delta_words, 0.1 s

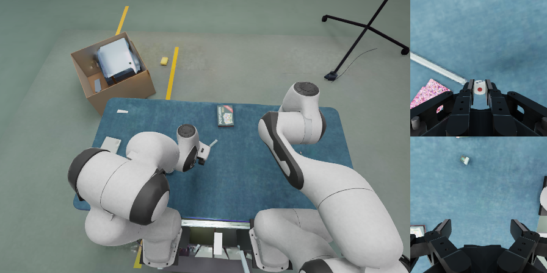R 284 811 408, 2 100 -1, -1 -1 -100, 85. L -81 1041 403, 0 100 -1, -32 0 -95, 16. Camera 1122, -2 88 47, 100 2 0

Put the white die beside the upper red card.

L left 31 down 11 away 19 cw 1 close 16
